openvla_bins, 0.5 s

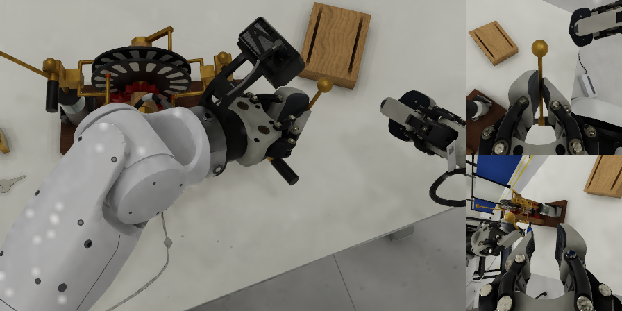R 190 -55 779, -70 -48 53, 58 6 82, 28. L 81 -48 782, 76 -23 61, 57 68 -45, 5. Camera 925, 0 -31 -95

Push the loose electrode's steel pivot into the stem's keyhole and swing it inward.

96 167 117 80 79 136 57 127 119 109 141 154 129 0
